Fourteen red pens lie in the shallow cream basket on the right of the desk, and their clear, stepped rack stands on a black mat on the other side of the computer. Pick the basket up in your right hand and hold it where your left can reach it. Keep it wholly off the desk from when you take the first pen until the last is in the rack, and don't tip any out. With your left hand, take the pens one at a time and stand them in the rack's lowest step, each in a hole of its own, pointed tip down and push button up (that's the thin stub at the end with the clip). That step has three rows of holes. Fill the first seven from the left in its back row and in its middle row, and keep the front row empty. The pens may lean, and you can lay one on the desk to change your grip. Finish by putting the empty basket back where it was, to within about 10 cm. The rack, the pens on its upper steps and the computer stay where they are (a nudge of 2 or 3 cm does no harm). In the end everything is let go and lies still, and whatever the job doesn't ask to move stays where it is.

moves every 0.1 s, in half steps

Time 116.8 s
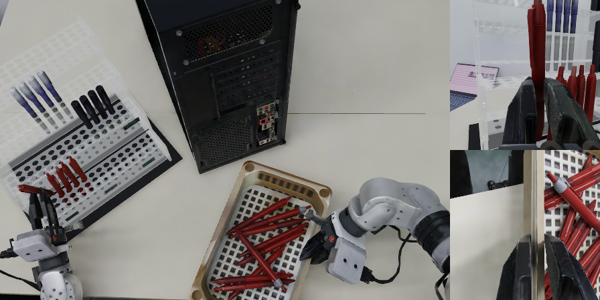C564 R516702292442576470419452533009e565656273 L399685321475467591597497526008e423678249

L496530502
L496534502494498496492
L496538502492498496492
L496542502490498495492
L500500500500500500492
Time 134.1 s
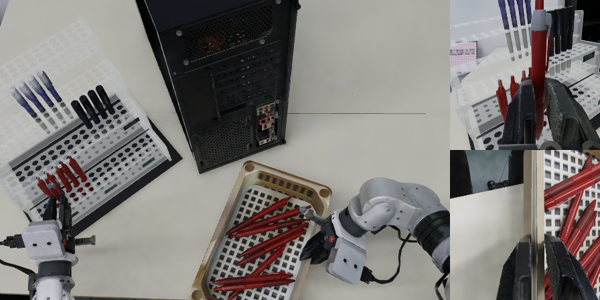C564 R516702292442576470419452533009e565656273 L411676315484500599598509516009e427679224

L393502494521466477492
L413512519511478485492
L453514521504492496492
L484514507e501506512
L504508498
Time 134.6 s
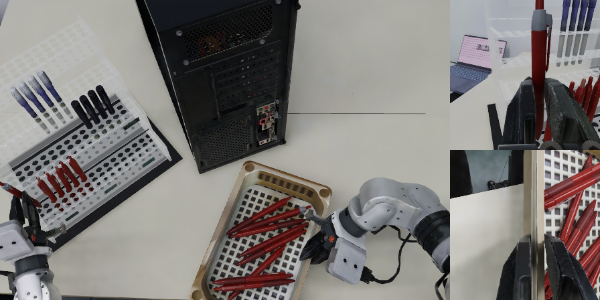C564 R516702292442576470419452533009e565656273 L396678317469494595595497531009e428683229

L508500498
L506500500
L508500500
L508500500
L506500500
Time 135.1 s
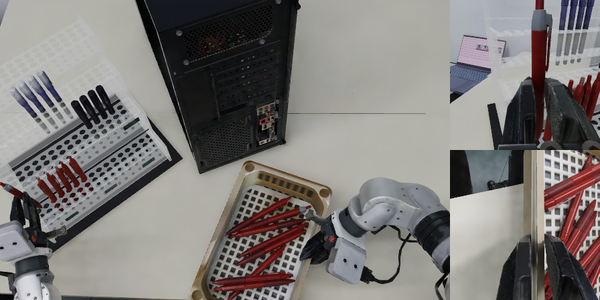C564 R516702292442576470419452533009e565656273 L396678316470494595595498530009e428683229

L504498500
hold
hold
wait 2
L498504504
L495506510
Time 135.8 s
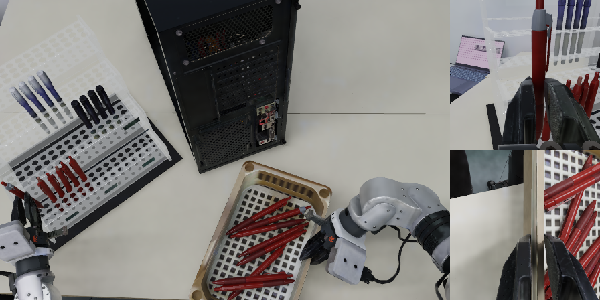C564 R516702292442576470419452533009e565656273 L397678317471494595596499529009e428683229

L491508513500502500492
L492506508
L494510506
L494510506
L494514508
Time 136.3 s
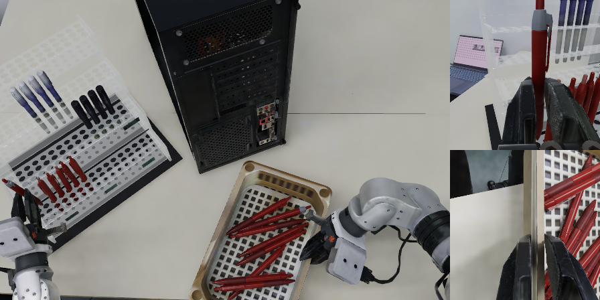C564 R516702292442576470419452533009e565656273 L396680319472494596596499528009e428684231

L494514506
L496516504
L498516502
L500516502
L500514502
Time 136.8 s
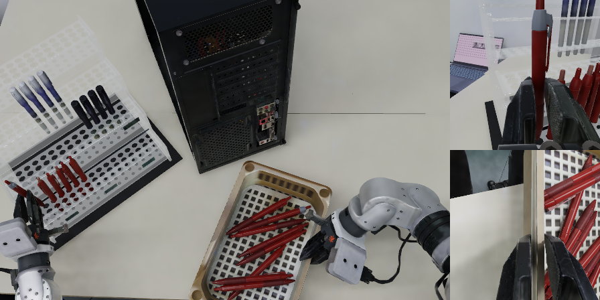C564 R516702292442576470419452533009e565656273 L395683319472494596596499528009e429685233

L500516502
L500514502
L500516502
L502516504
L502516504
